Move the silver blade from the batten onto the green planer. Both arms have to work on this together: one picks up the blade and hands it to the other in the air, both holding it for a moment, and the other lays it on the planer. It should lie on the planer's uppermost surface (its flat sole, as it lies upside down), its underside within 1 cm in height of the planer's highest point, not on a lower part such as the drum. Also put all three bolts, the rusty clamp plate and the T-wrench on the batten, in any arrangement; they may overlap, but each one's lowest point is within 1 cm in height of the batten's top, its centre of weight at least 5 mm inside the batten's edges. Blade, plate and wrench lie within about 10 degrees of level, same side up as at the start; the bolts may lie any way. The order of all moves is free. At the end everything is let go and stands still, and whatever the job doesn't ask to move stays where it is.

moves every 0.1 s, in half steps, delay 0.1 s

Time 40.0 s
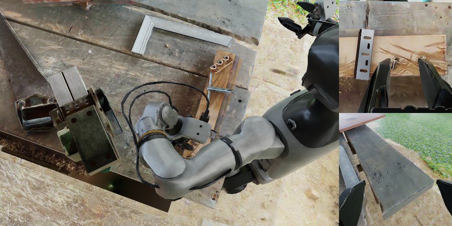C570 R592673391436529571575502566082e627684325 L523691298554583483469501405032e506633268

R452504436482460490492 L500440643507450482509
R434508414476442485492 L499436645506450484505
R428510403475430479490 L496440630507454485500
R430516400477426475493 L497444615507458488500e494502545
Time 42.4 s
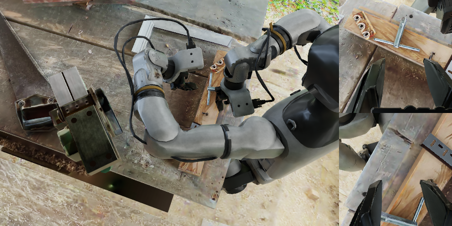C570 R546691318506597474403499474043e584642354 L524676336567573513513506401043e502632285

R458508470524424515500e440466447
R456508468523424516500e444464443
R460510469518426515500 Le502490504
R464510468514428514500 Le502488504
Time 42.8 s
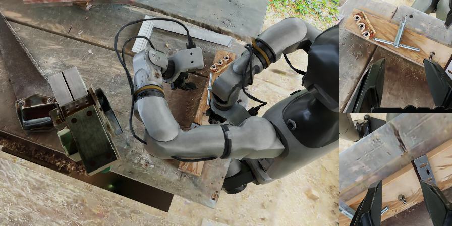C570 R540694311507599492428500431043e573639345 L524675336566574514513506401043e502632285

R468504479511444515500 L500506497
R472500487508460512500 L500508497
R480496496504480508500e488482480
R486494498503492505500e495482488
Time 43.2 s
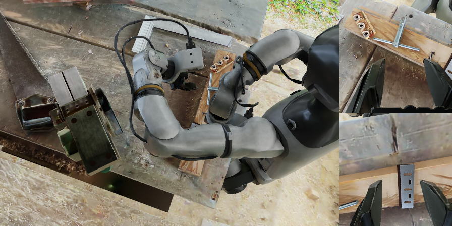C570 R537696307503600500455501411043e568638338 L524676336567573513514505401043e502631286

R490492499
R493492496
R493492496
R493492496
